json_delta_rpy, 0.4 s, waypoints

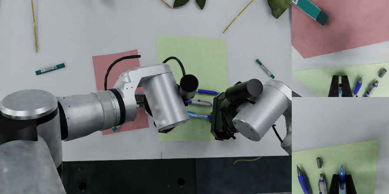R 208 -150 24, 0 0 -100, -99 13 0, 10. L 225 -20 21, -4 -27 -96, 99 -13 0, 4. Camera 142 201 860, 14 -19 -97, -1 -98 19

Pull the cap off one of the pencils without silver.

{"right": {"position": {"x": 0.4, "y": 2.0, "z": -5.3}, "rotation": {"roll": 0.2, "pitch": -0.1, "yaw": 0.1}, "grip": 0.00}, "left": {"position": {"x": -0.5, "y": 0.3, "z": -1.5}, "rotation": {"roll": 0.0, "pitch": 0.1, "yaw": 0.1}, "grip": 0.01}}
